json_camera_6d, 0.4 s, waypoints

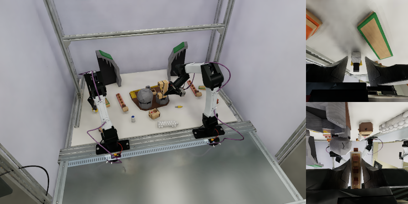R 76 -61 1301, -68 70 23, 42 63 -66, 31. L -411 32 1396, 0 73 68, 98 13 -14, 57. Camera 999, 0 -73 -69
{"right": {"position": [0.076, -0.061, 1.301], "rotation": [0.606, 0.347, 0.716, 0.418, 0.627, -0.658], "gripper": 0.031}, "left": {"position": [-0.411, 0.032, 1.396], "rotation": [0.189, -0.665, 0.722, 0.982, 0.131, -0.136], "gripper": 0.057}}

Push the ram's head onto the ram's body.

{"right": {"position": [0.076, -0.061, 1.301], "rotation": [0.606, 0.349, 0.715, 0.416, 0.627, -0.659], "gripper": 0.000}, "left": {"position": [-0.413, 0.036, 1.396], "rotation": [0.189, -0.672, 0.716, 0.982, 0.126, -0.141], "gripper": 0.057}}
